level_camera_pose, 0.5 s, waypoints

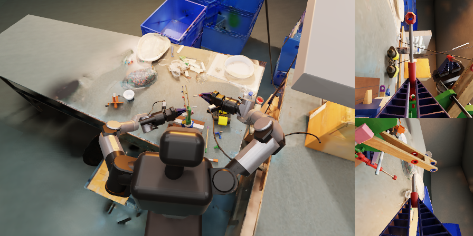R 165 974 706, -82 28 50, -10 -93 35, 13. L 68 1089 671, 91 0 41, 0 -100 1, 13. Camera 1221, 1 87 49, 100 -1 0
R541743427418528550490407535013 L517772418591500541500400501013

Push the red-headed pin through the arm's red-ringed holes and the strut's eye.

R541743427418528550490407535000 L518772414591500541500400501000
